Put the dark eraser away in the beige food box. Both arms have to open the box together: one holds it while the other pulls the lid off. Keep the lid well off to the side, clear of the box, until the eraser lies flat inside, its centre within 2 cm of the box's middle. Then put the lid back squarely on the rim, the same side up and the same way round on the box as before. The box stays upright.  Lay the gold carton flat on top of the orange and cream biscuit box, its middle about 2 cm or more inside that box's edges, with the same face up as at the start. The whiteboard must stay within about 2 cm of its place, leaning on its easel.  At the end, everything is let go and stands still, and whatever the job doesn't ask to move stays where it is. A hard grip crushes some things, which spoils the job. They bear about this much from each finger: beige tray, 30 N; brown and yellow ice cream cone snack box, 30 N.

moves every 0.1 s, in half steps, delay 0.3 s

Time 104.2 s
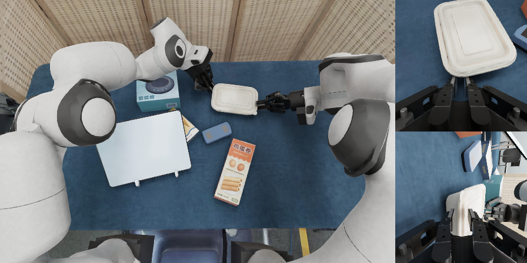C568 R558692358413547512454412506024e577576276 L515699381556579477461501408014e435597298

hold
hold
hold
R498498496
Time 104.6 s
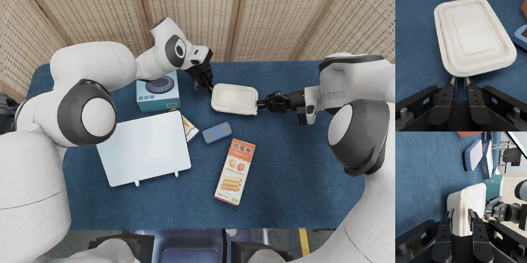C568 R559692359413547513453412506024e578576276 L515699381556579477461501408014e435597298

R498496496
hold
hold
hold
hold
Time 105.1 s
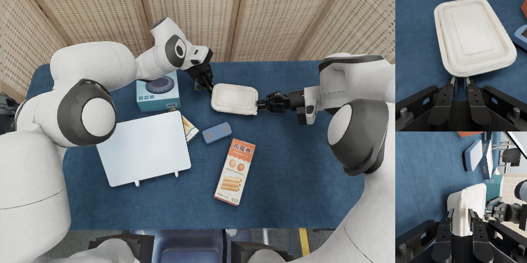C568 R559692359412547512454412506024e578577276 L515699381556579477461501408014e435597298

hold
R502498499499500498476
R502498499499500498476
R502498499499500498477
R501500497499500498491
R501504497499500498493
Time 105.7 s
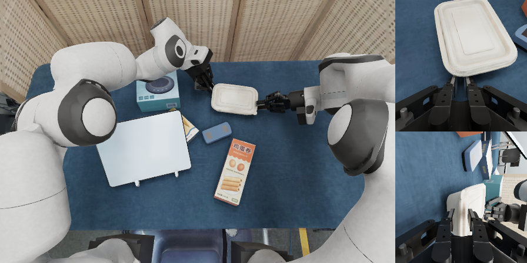C568 R559692359412546512454411506016e578577276 L515699381557579477461501408014e435598299

R501504497499500498494
R501504497499500498494
R501504497
R501504497
R501504497
R501504497
R501504497
R501504497
R501504497
R501504497
R501504497
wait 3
R492502502 L503500496
R484500508 L506500495
R480500510 L508500494
R477500512 L508500494
R478496509511500499494 L506500495
R478490509523500497494 L506500495
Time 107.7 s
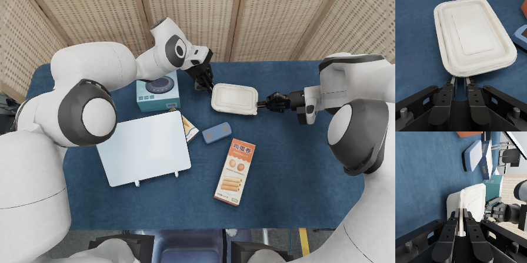C568 R559692359412547512454412506006e578577276 L515699381556579476461501408014e435598299

R477486507534500496494 L508500494
R478480505542502494494 L508500494
R483476502542504503494 L504500495
R487472500541502510494 L503500496
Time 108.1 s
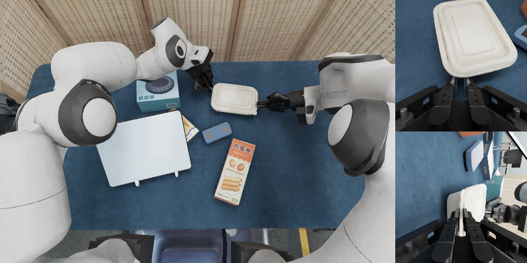C568 R559692359413548513452412502006e577576276 L515699381556579476460501408014e435598299

R496466500532500524494 L497500499
R503458501525500532494 L492500502
R503460505519500528494 L488500504
R503458514512502532495 L488500504
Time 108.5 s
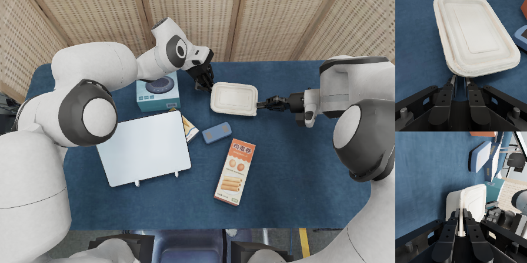C568 R558691358414548518450414488006e577573273 L516699381556579476460501408014e435598299

R498460521508500532496 L488500504
R493458526504500534496 L487500505
R495462530502500530496 L487500505
R497464533491502527496 L488500504
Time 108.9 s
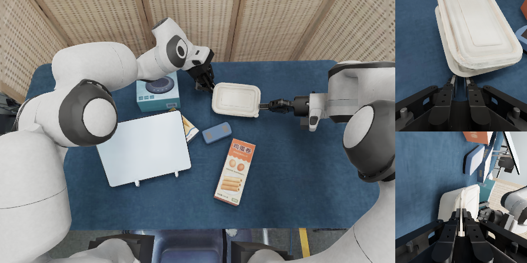C568 R559687354410539519458411481004e581573272 L516699380556579476460501408014e435598298

R499462532481502528496 L490500503
R499462532479502524496 L494500501
R499466530472502524496
R499474525465500520496
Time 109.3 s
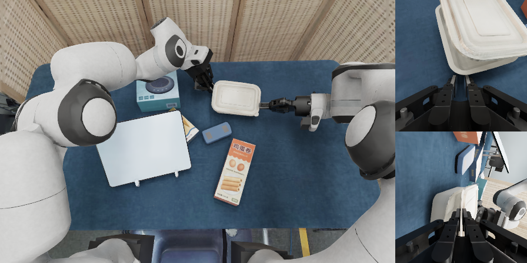C568 R559685354407531518466408484004e583575273 L515699381556579477461501408014e435598299

R501478520473500518496
R500482518485498514496
R499482516496498513496
R500482513497498513496
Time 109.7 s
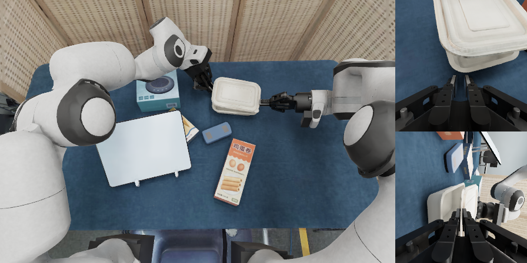C568 R559682356405529515471404499004e583577274 L514699381557579477461501408014e434598299

R500480513499496512496
R500480513499496512496
R500484513501498511496
R503490510501500506496
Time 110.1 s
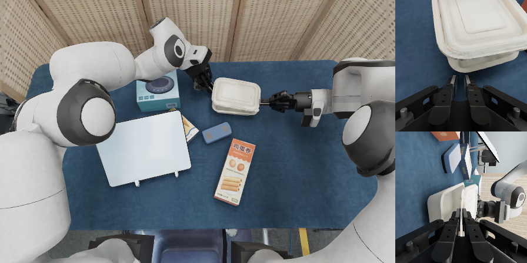C568 R559683357405528514472404503004e584578274 L514699381556579477461501408014e434598299

R501496506
hold
R496496502
R496496502
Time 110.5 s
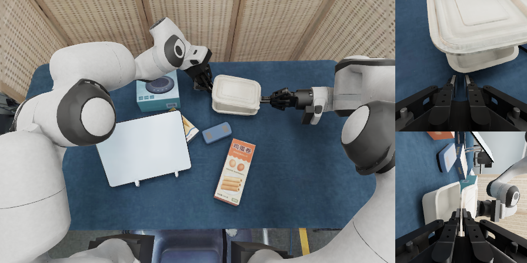C568 R559681358404524513476403503004e584579275 L514699381556579477461501408014e434598299

R496496502
R498496501
hold
hold
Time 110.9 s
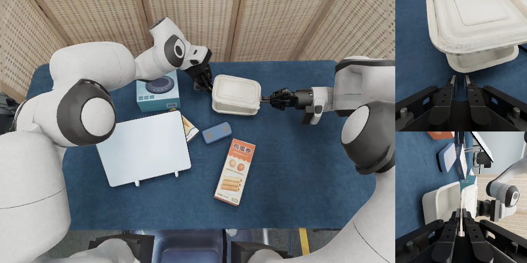C568 R559681358404524513477403503004e585580275 L514699381556579477461501408014e434597299

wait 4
R520488521500508500496 L481484503499496503540
R539480541500514500496 L461468507500494504540
R540480538500512500496 L461468507498492505540
R552478549501514497496 L469460487497486513540
R557478558501516497497 L483456466498478519531
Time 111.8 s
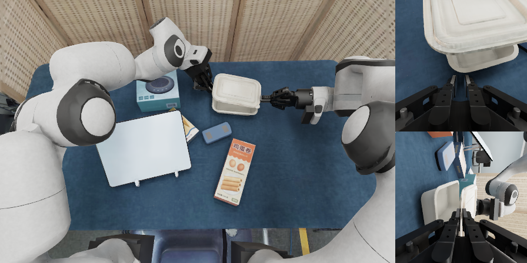C568 R559680359404523514477403503004e585580275 L514699381556579477461501408015e434597299

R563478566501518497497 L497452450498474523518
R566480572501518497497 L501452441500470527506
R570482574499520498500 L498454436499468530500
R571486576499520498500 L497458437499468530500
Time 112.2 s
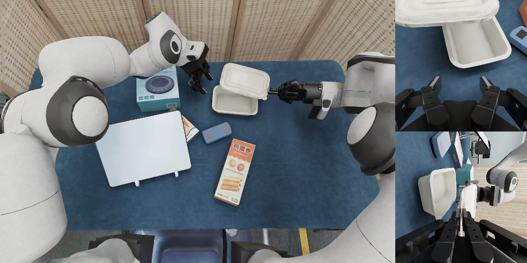C568 R567675366405522523478402505002e587580274 L511694381554581479466499406067e433591296

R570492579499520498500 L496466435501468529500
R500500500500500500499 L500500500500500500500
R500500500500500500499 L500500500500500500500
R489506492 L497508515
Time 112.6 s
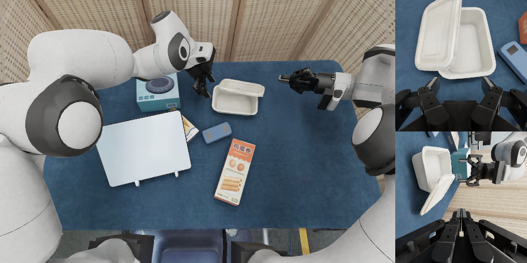C568 R577669376408522533479402507001e589581273 L513687373546587485478495403070e436578290

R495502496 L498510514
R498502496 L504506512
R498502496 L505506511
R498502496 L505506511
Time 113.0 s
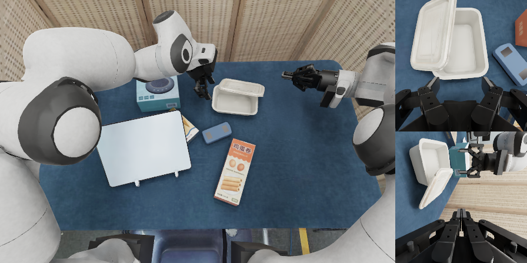C568 R579668378409522535480402508001e590581273 L513686370544589486479494402070e438574287

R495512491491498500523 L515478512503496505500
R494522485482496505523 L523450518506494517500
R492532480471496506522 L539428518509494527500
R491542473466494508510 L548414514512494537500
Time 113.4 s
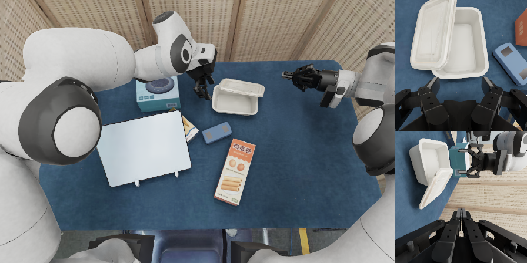C568 R579668378409522535480402508001e590581273 L512686370544589485479494402070e438574287

R493540477471492506500 L538428508511494530500
R493546474470490507500 L547444508511494530500
R493550474467488506500 L552462509511494530500
R496542479472488503500 L539480511508494525500
